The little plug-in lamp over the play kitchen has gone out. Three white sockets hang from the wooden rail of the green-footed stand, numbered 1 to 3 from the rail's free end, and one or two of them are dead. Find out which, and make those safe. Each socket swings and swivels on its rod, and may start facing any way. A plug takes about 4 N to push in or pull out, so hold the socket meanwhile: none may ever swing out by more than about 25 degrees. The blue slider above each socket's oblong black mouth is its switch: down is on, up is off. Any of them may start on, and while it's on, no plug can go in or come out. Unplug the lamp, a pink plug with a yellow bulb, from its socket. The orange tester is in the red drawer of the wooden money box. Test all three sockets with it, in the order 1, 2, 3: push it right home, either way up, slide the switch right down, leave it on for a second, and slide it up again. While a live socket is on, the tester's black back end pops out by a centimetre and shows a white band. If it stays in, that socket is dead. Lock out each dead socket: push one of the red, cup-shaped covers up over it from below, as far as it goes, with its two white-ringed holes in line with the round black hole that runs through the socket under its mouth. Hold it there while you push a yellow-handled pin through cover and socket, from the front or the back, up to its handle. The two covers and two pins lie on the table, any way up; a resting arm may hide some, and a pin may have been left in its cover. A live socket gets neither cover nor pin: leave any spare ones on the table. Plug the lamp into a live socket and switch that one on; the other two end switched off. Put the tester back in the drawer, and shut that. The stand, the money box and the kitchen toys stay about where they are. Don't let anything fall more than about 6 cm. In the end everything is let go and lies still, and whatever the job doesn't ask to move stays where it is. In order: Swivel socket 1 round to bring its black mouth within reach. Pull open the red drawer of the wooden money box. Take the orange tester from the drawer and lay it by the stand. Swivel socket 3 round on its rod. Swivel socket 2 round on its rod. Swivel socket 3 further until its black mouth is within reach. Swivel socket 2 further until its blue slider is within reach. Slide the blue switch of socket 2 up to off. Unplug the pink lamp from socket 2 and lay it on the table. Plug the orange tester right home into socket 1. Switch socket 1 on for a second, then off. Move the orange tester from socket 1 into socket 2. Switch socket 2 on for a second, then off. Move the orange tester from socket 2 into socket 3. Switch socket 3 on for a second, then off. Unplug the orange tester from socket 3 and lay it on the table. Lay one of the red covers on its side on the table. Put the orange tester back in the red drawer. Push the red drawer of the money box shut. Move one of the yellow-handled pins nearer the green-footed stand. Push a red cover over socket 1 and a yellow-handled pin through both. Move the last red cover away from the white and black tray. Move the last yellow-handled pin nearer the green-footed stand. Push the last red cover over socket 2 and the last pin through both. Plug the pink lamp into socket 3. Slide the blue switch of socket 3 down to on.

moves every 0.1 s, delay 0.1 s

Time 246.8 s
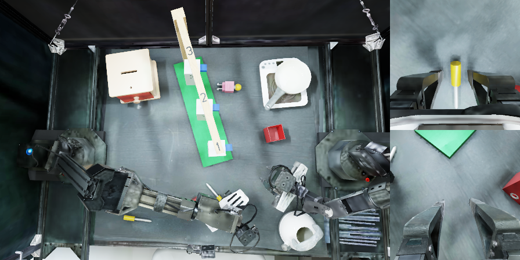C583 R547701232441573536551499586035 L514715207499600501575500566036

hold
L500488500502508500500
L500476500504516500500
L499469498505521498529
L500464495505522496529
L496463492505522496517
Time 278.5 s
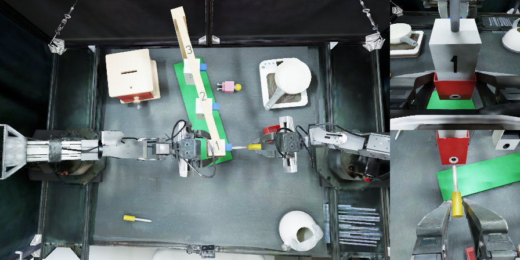C583 R535679252416555496495500600014 L510676251589545503497500600049

R498497498
R497497499
R498498499
R498497499
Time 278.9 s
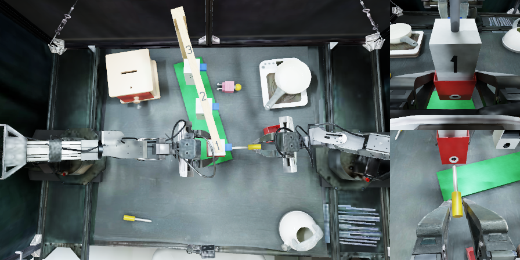C583 R535679251416555496495501600014 L510676251589545503497500600049

R498497499
R499498499
hold
hold
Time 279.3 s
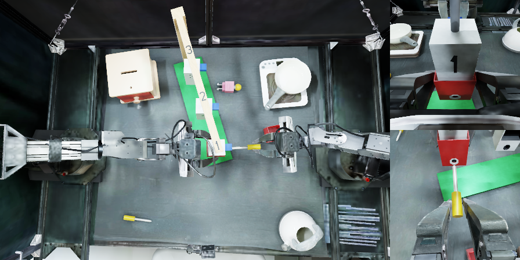C583 R535678252416554496495501600014 L510676251589545503497500600049

hold
R497500500
R495501499
R494501499
R494501500
R494501500
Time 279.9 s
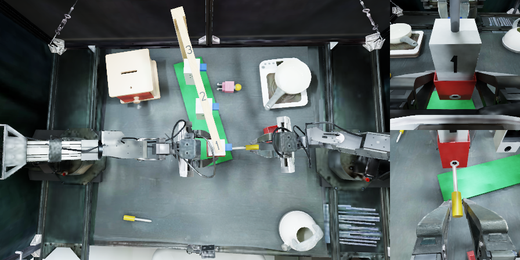C583 R533679251416554495495502600014 L510676251589545503497500600049

R495501501
R497501500
hold
hold
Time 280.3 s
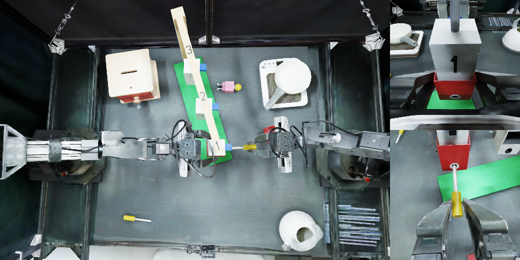C583 R531679251416554495496502600014 L510676251589545503497500600049

hold
R497501500
R495501500
R493500500
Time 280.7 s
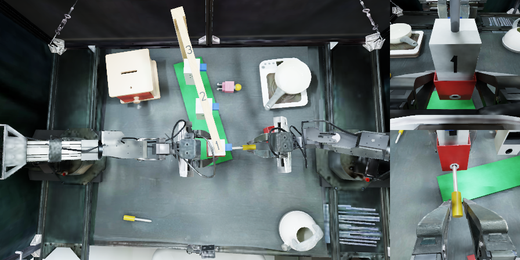C583 R531679251416554495495501600014 L510676251589545503497500600049

R492500501
R495500500
R497499500
hold
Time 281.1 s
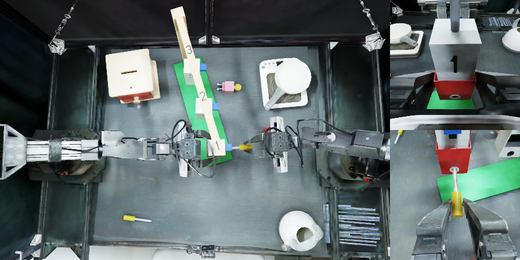C583 R529679251416555495495501600014 L510676251589545503497500600049

hold
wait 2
R496500500501500500508
R491500499
R487499499
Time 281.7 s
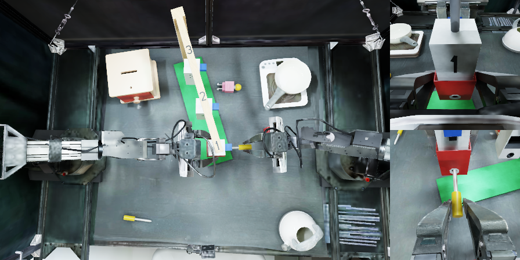C583 R527679251416554496495500600015 L510676251589545503497500600049

R485499499
R483499499
R484500500
R489499500
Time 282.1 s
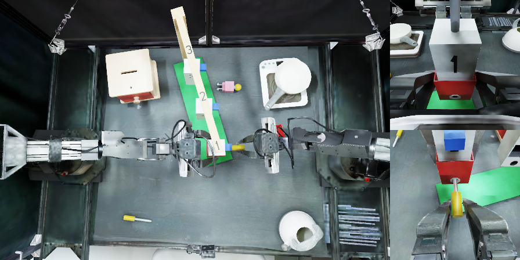C583 R522679251416555496495500600015 L510676251589545503497500600049

R492500500
R492499500
R491499500
R494498500
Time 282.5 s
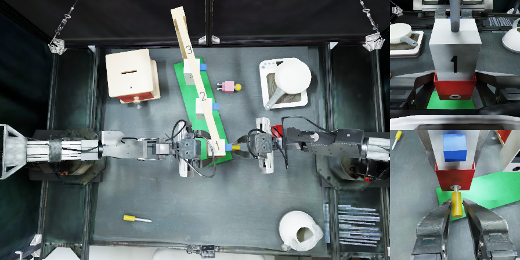C583 R519680251416555496495501600015 L510676251589545503497500600049

R494498500
R493497500
R492497500
R495497500
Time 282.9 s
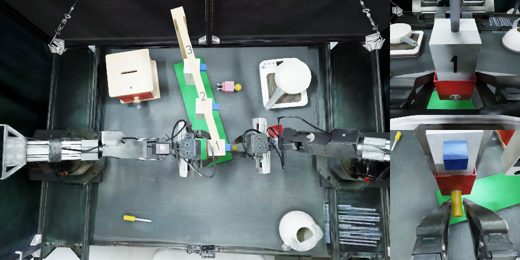C583 R517680251417555496496501600015 L510676251589545503497500600049

R497497501
R497496501
R497496501
R497496501
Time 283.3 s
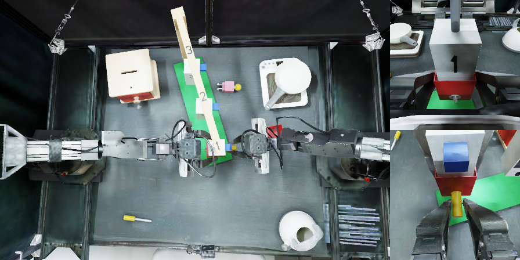C583 R517680251417556496495500600015 L510676251589545503497500600049

R498496501
R498496501
R498496501
R498496501
R498496501
R498496501
R498496500
R498496501
R499498500499500501490
R499499500
R499499499500500501520
R500499500500500501520
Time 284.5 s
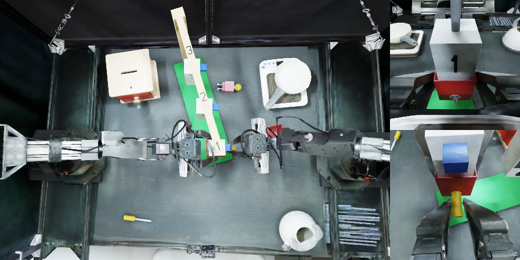C583 R516680251417555496495500600019 L510676251589545503497500600049

R501499500500500501515
R502501500
R503502500
R503503499
